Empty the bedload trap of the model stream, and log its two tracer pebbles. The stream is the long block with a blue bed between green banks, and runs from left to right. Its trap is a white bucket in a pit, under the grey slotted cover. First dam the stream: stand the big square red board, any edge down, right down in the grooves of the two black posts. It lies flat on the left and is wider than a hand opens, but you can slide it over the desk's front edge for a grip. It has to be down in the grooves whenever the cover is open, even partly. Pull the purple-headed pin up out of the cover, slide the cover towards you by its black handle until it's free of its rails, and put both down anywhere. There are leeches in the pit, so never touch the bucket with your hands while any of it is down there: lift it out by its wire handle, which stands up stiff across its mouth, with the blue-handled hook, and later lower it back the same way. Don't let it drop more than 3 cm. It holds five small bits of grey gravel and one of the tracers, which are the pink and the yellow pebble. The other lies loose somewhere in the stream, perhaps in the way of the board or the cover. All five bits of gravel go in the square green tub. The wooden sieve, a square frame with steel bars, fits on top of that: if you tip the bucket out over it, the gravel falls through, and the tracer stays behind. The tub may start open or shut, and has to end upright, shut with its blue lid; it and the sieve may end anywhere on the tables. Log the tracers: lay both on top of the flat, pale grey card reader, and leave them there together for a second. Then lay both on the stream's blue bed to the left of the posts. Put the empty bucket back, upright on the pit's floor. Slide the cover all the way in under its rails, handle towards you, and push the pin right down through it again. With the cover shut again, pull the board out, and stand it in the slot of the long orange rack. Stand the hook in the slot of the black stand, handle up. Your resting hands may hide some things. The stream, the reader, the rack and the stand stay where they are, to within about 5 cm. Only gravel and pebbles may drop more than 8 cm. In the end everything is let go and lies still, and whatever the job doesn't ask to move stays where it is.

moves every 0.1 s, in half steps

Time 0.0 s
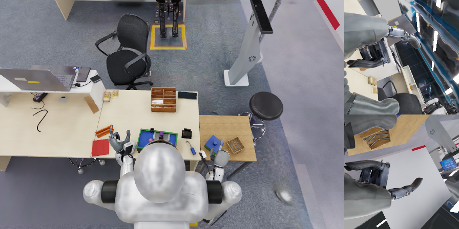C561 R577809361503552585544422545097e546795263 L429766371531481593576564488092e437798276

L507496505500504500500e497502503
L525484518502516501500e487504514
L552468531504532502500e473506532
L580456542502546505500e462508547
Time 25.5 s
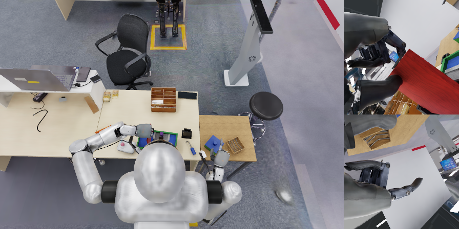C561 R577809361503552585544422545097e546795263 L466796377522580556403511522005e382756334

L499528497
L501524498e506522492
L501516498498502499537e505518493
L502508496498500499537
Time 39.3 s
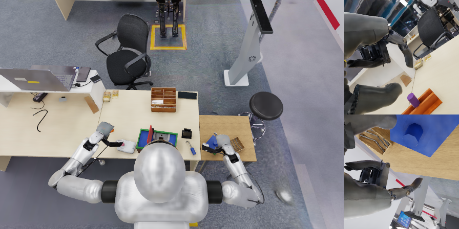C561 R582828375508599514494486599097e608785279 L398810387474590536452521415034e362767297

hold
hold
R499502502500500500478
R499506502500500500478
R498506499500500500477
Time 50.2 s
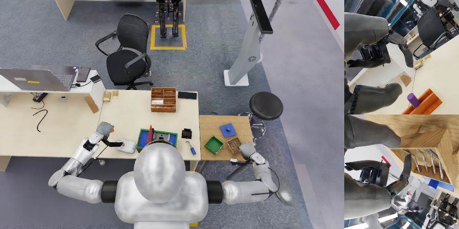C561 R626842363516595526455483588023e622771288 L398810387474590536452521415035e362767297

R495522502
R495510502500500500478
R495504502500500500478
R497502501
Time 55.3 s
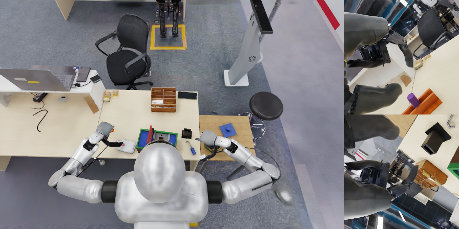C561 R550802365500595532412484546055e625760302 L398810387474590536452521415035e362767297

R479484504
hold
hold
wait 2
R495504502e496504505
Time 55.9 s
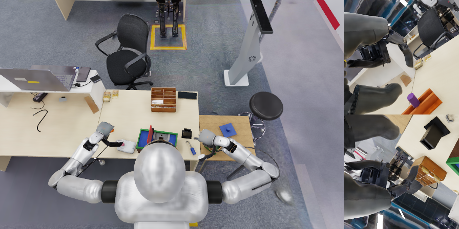C561 R549801366499594533412483545055e623761304 L398810387474590536452521415035e362767297

R473514506498496499500e482518516
R445526511498492499500e461538533
R411536513497488501500e439552545
R384540510497486503500e419560556
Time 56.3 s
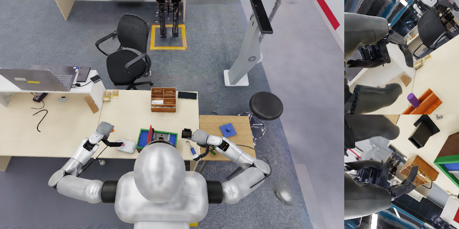C561 R537808368499595531410486540055e615768310 L398810387474590536452521415035e362767297

R360536506497482501500e400562559
R343530499498478499500e385556559
R335522489500476500500e376546555
R336510481502476501500e375534546
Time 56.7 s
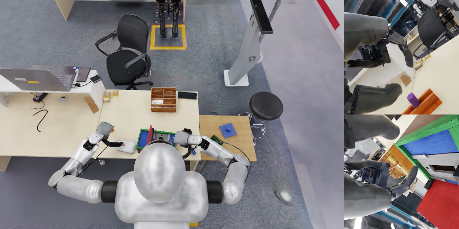C561 R508815368497595530404488527055e593778321 L398810387474590536452521415035e362767297

R347500475503478499500e382524536
R369494471503482497500e395514526
R398490473503486499500e418506517
R437490483502490501500e449502511
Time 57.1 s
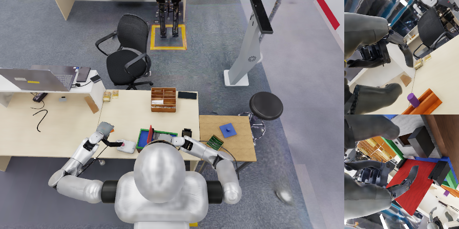C561 R485815363495595532402490515056e575781325 L398810387474590536452521415035e362767297

R475494493e479500504
R494498499
hold
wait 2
R500512500
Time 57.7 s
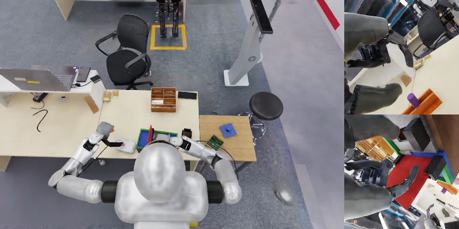C561 R483815362495594532402490514056e573781326 L398810387474590536452521415035e362767297

R500524500
R501528498
R501528498e501492507
R498530499e500492509
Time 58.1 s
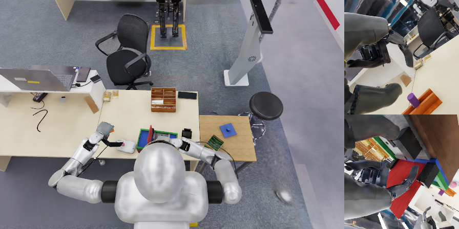C561 R483821362494595532401490514056e573781326 L398810387474590536452521415035e362767297

R503524508
R503512503500500500460
R500502500500500500460
R501502498498500499461
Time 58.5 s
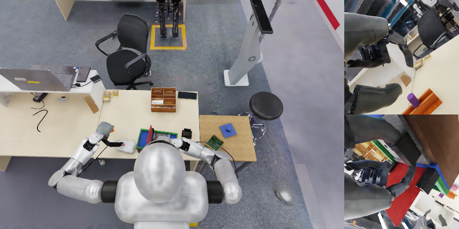C561 R483823363495595532401490514044e572781326 L398810387474590536452521415035e362767297

R501502498500500500461
R501502498500500500461
R499502487
R498500475
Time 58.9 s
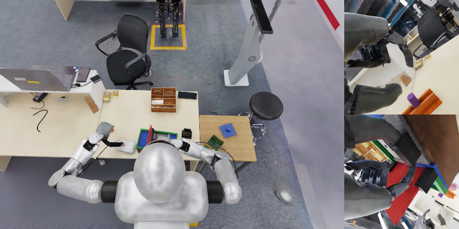C561 R483822361495594532401490514044e573781326 L398810387474590536452521415036e362767297

R497502472
R495502472
R496502470
R496502470
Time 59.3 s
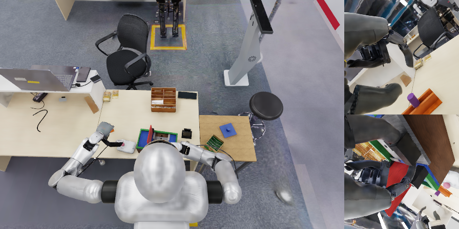C561 R482823356495594532401490514044e574783324 L398810387474590536452521415036e362767297

R496502470
R496502470
R498500471
R510464487500504500490
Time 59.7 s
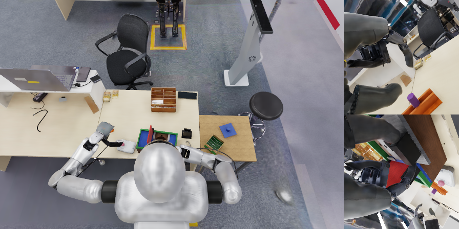C561 R482821350495595532401490514044e575784322 L398810387474590536452521415036e362767297

R522428505500510500490
R548422534500518500490
R567434551502524501490
R577442558503526499490
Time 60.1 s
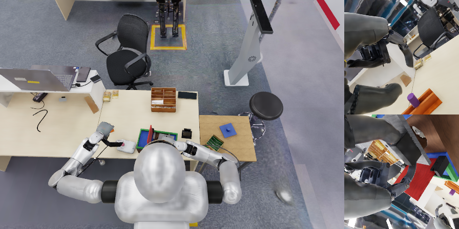C561 R492807357499595532404490527043e582782323 L398810387474590536452521415036e362767297

R576442555501526498490
R575440557502526501490
R575440557502526501490
R546466535501516498490
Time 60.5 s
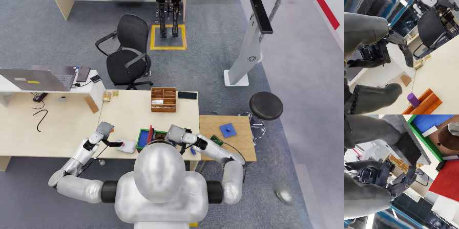C561 R506796367505595531410490543043e590778323 L398810387474590536452521415036e362767297

R514488513
hold
hold
hold
R505502509502502501490e503500499
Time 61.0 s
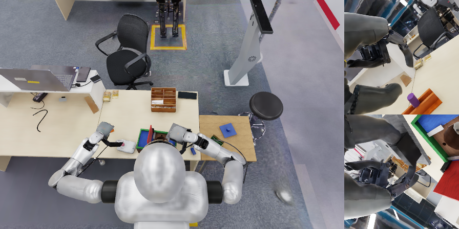C561 R507795368505595532411490544043e590778323 L398810387474590536452521415036e362767297

R515514535501510503490e502504495
R535534570500524504490e502508490
R554554591500532504490e502512486
R578572602500538504490e502516481
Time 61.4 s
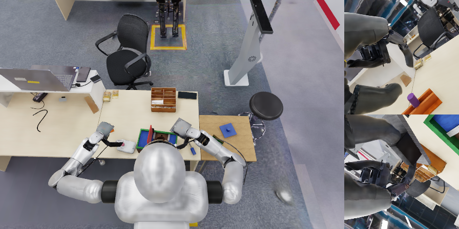C561 R515802384508594532420486559043e591779321 L398810387474590536452521415036e362767297

R599586598499542502490e501516478
R617600586498542499490e502518477
R625604568497540497490e501516478
R622602545496536494490e501514478
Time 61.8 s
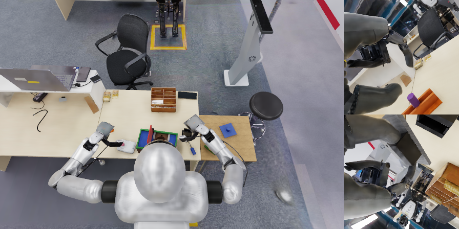C561 R539821401517594529441487580043e591782318 L398810387474590536452521415036e362767297

R610590524498530495490e500514480
R587572510498522495490e501510483
R552546501497514497490e500506489
R521518498499506497490e500502496
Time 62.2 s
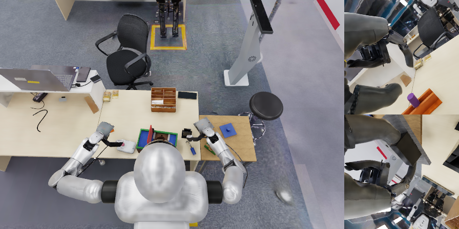C561 R554833404524594525452489587043e591784315 L398810387474590536452521415036e362767297

R504504500
hold
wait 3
R501510498
R500518500
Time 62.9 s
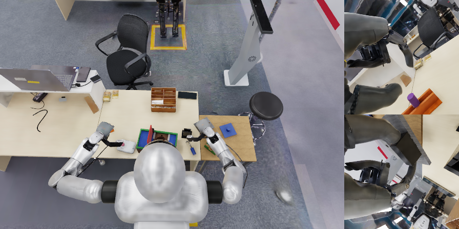C561 R555833404525594525452489587043e591784315 L398810387474590536452521415036e362767297

R499522497
R498520499
R498520499
R496520498e500494509
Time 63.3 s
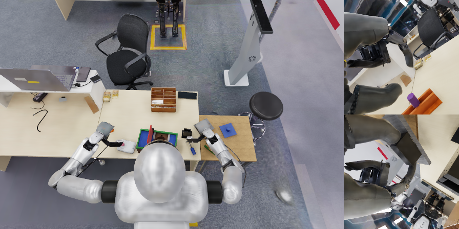C561 R555838404525594525453489587043e589785315 L398810387474590536452521415036e362767297

R496518500e501492512
R507514505
R505514504
R497518501
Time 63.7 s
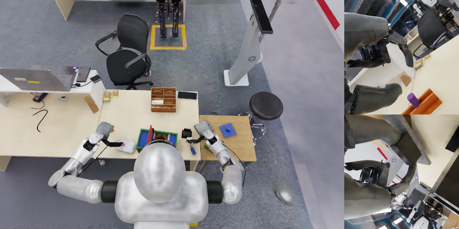C561 R555842404525594525453489587043e588784317 L398810387474590536452521415036e362767297

R496518500
R497518501
R497510501502498501521
R497502501502498501521
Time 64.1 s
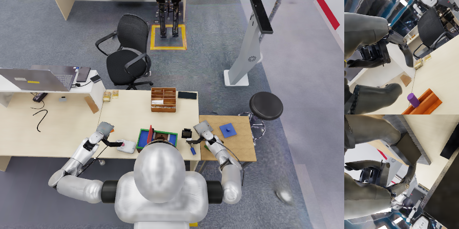C561 R555845404524593526452489587048e586784318 L398810387474590536452521415036e362767297

R498500499499498502516
R498500499497500501505
hold
hold
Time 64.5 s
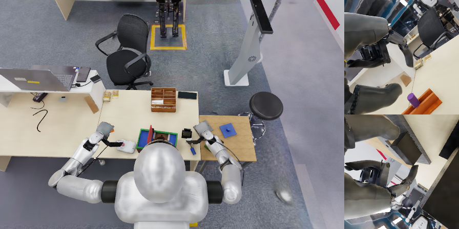C561 R555845404524594525452489587054e587784317 L398810387474590536452521415036e362767297

hold
R499466497502500501500
R501432494
R506434466509500508493
R506450441517500516493
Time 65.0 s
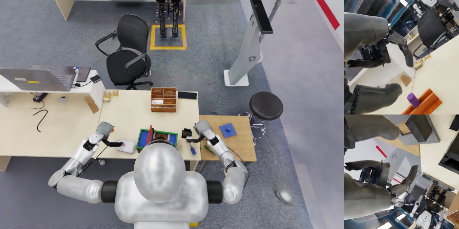C561 R553833403520593530452483586054e593784314 L398810387474590536452521415036e362767297

R504468421516498518490
R504470417515498520491
R506488446508500512500
R508508477
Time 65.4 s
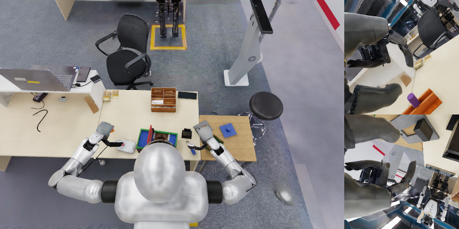C561 R553826389508591540455467583044e603786299 L398810387474590536452521415036e362767297

R504506495e507494503
Re507494505
R504500502
hold
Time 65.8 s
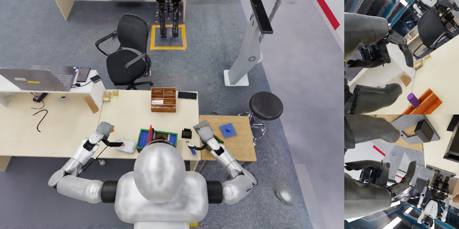C561 R553826389508591540455467583044e603785300 L398810387474590536452521415036e362767297

hold
hold
hold
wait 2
R493500497500502504500e495504498
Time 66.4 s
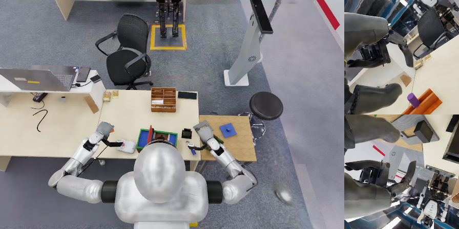C561 R553826389508591540455467583044e602786299 L398810387474590536452521415036e362767297

R466500492500510520500e476520485
R438500482500520539500e447540466
R420502469499530556500e421554446
R423508457494544567500e401558426
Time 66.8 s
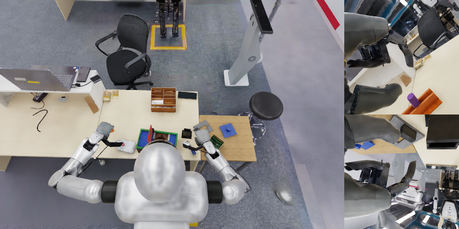C561 R543825387488590542483456588044e592792292 L398810387474590536452521415036e362767297

R441518446488556573500e387550409
R467532435480566574500e378538399
R492550422475572568500e377520396
R508560412472572560500e386502402
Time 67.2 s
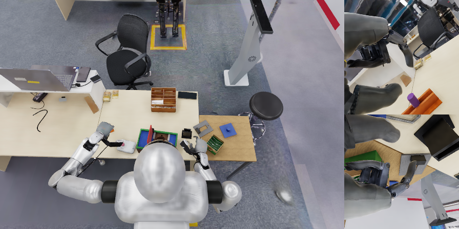C561 R541831375467583544546474585044e570799274 L398810387474590536452521415036e362767297

R514564408472566549500e400490415
R514556419476552535500e421484435
R505538443481532522500e451488461
R500516474492512509500e479494482
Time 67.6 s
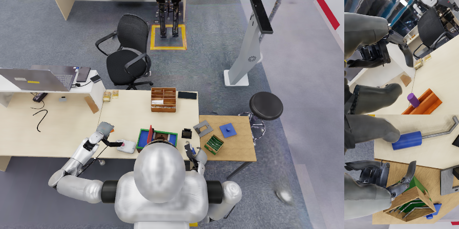C561 R544840362462582543573497568044e557797263 L398810387474590536452521415036e362767297

R501502494
hold
hold
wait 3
R498504499
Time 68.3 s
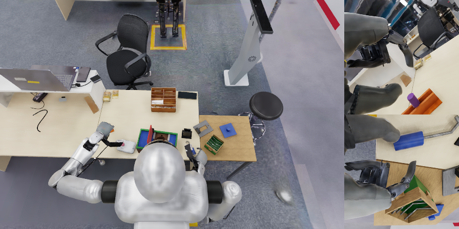C561 R544841362462582543574498568043e556797262 L398810387474590536452521415036e362767297

R498508499
R500510500
R502508501e482498501
R501508503e479498502
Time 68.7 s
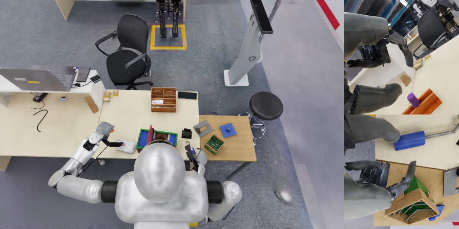C561 R544842362462582543574498568043e555797262 L398810387474590536452521415036e362767297

R494510499
R498510499
R502508501
R501508503
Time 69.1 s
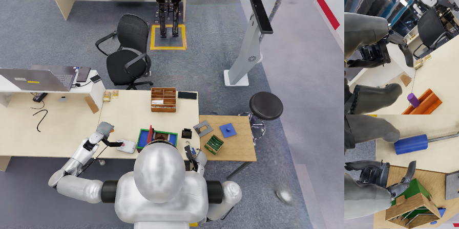C561 R544844361462582543574499568043e553797263 L398810387474590536452521415036e362767297

R499508502
R499508502
R501508503
R501508503
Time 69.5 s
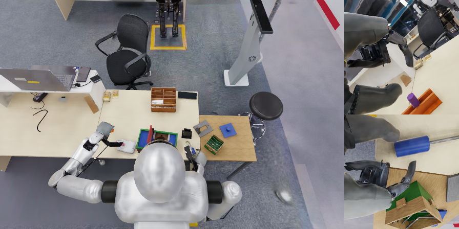C561 R544846361462582543574498568043e553797264 L398810387474590536452521415036e362767297

R501508503
R501508503
R501508503
R499504502
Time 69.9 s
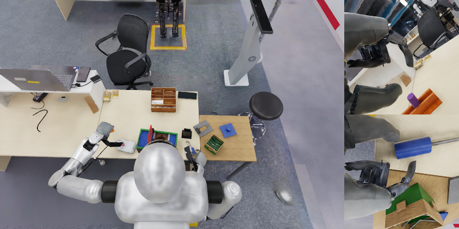C561 R544848361462582543574498568043e553797264 L398810387474590536452521415036e362767297

hold
hold
hold
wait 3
R500500500500500500460
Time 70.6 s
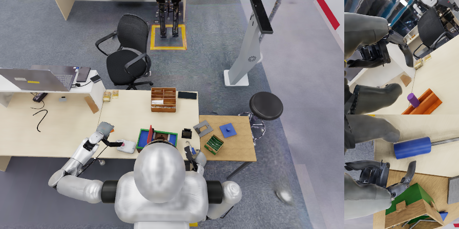C561 R544848361462582543574498568043e553797265 L398810387474590536452521415036e362767297

R500500500500500500460
R500500500500500500480
R500500500500500500485
R500500500500500500486
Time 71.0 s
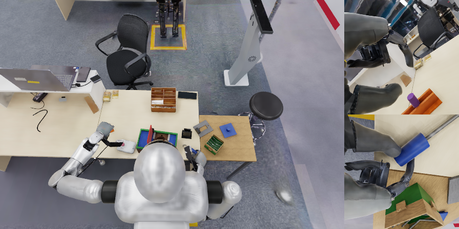C561 R544848361462582543574498568019e553797265 L398810387474590536452521415036e362767297

R500500500500500500486
R500500500500500500486
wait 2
R500486500
R500470500
R501464498
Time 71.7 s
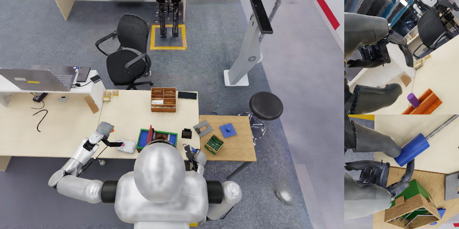C561 R544844362462582543574498567019e553797263 L398810387474590536452521415036e362767297

R502466496
R502480496
R502494496
hold
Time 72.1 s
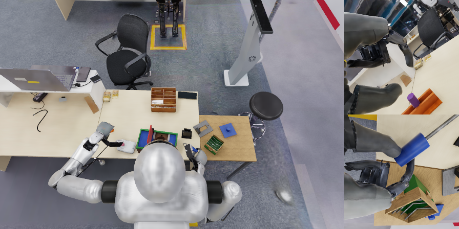C561 R544840361462582544574498567019e554796261 L398810387474590536452521415036e362767297

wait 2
R499496502503488488490
R497490507509476480490
R500488511510472476490
R501486513511472474490
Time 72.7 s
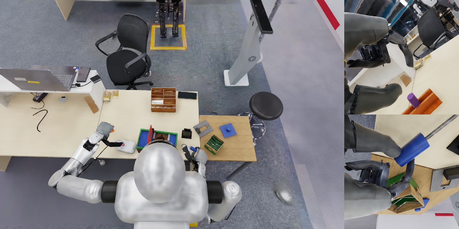C561 R543839362467584542561485578019e559797262 L398810387474590536452521415036e362767297

R501484513511472474490
R501486513511472474490
R501486513513472475490
R501486513512472477490
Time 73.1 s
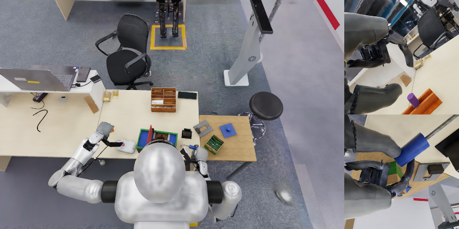C561 R542836365473586543540470586019e567798264 L398810387474590536452521415036e362767297

R501486513510472476490
R501484513511472474490
R501484513511472474490
R501486513511472474490
